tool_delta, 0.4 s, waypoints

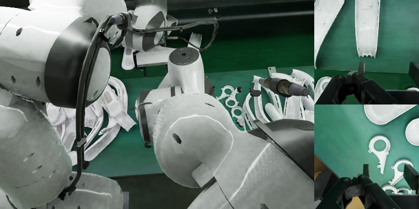R 96 851 375, 14 99 -7, 51 -1 86, 59. L -24 819 565, 2 100 -8, -99 1 -10, 73. Camera 939, -2 88 47, 100 2 0

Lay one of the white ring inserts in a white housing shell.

R506502502502500508501 L500494499498502500501
